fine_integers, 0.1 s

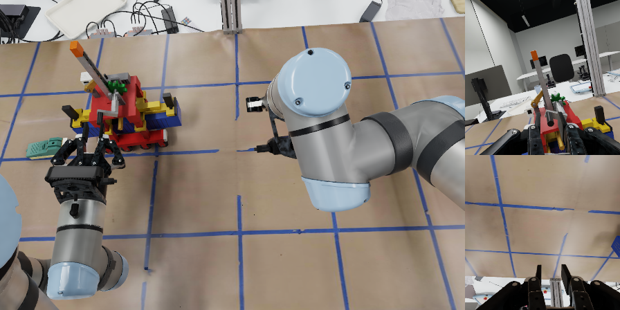R 538 -95 254, 49 3 -87, -8 100 -1, 32. L 494 294 256, 99 9 -7, 7 -96 -26, 29. Camera 178 -25 797, 41 4 -91, -2 -100 -6
53776,-9505,25384,-1054,26248,186,3191,49426,29446,25604,-21252,1873,-19665,2898

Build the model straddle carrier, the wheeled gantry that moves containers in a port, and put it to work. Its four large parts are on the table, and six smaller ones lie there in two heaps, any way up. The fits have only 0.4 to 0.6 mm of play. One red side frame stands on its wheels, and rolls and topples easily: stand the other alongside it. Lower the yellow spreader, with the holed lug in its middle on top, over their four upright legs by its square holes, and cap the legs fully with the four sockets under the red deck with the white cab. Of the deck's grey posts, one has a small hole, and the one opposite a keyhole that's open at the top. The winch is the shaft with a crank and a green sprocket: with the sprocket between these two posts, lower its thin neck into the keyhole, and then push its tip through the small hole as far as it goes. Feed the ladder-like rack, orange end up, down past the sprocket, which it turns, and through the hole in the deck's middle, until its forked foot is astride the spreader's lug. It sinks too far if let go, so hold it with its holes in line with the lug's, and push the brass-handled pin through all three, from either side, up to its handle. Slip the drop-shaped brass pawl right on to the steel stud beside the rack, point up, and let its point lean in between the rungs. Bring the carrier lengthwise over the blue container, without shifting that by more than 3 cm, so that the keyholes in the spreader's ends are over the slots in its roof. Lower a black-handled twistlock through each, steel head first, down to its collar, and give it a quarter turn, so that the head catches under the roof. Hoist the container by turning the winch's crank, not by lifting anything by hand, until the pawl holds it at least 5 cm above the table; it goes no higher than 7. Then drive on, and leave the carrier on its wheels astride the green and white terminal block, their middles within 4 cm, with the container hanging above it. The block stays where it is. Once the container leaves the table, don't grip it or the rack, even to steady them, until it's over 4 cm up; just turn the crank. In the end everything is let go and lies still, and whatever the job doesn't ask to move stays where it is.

53779,-9505,25391,-1054,26256,181,3168,50229,31554,28227,-25101,-1419,-18572,2889
